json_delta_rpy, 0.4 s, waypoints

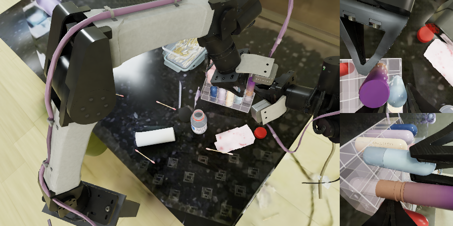R 395 -64 67, 40 83 -39, 19 34 92, 0. L 363 -27 92, -10 -44 -89, -99 14 4, 19. Camera 52 -1 554, 39 26 -88, 28 -95 -15

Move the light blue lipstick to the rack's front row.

{"right": {"position": {"x": -8.3, "y": -9.0, "z": -25.0}, "rotation": {"roll": -2.8, "pitch": 5.2, "yaw": -2.2}}, "left": {"position": {"x": 0.0, "y": 0.3, "z": -12.0}, "rotation": {"roll": -0.3, "pitch": -0.7, "yaw": -0.4}, "grip": 0.08}}
